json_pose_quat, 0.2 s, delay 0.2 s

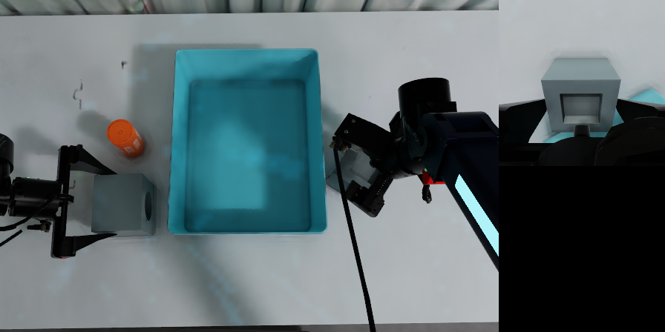R 455 -198 73, 11 17 -98, -83 56 0, 96. L 383 231 84, 5 -77 -64, -100 -7 0, 96. Camera 268 2 763, 26 1 -96, 2 -100 0
{"right": {"position": [0.455, -0.198, 0.073], "rotation": [0.091, -0.468, 0.878, 0.048], "gripper": 0.096}, "left": {"position": [0.383, 0.231, 0.084], "rotation": [0.290, 0.662, -0.618, 0.309], "gripper": 0.096}}

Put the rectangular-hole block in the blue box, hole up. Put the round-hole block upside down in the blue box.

{"right": {"position": [0.455, -0.198, 0.066], "gripper": 0.097}, "left": {"position": [0.384, 0.232, 0.070], "rotation": [0.287, 0.662, -0.619, 0.309]}}
